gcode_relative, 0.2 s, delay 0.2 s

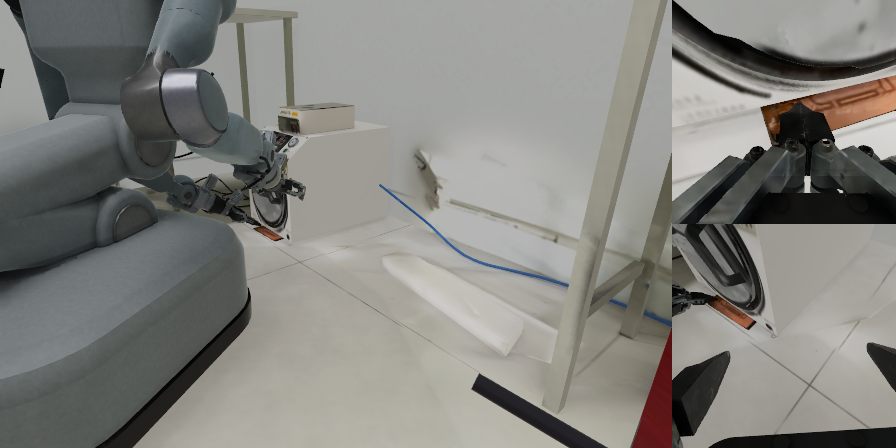R 289 -209 217, 78 12 -61, 15 -99 0, 101. L 515 17 23, 56 -62 -55, -74 -67 0, 0. Camera -752 -733 599, 88 31 -37, 34 -94 0

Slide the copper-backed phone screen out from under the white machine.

T2 G91 G1 X2.8 Y-0.5 Z-4.4
